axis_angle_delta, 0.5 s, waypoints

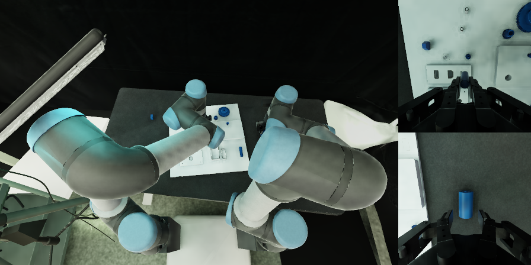R 441 -287 74, 0 0 -100, 4 -100 0, 45. L 460 46 98, 0 0 -100, 6 -100 0, 15. Camera -37 35 1001, 46 1 -89, -2 -100 -2

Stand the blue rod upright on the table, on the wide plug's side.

right position: 0.0 0.0 0.0; rotation: -0.10 0.95 0.28 0.1; gripper: 4.5
left position: -6.7 22.4 -1.2; rotation: 0.21 0.17 -0.96 0.4; gripper: 0.0
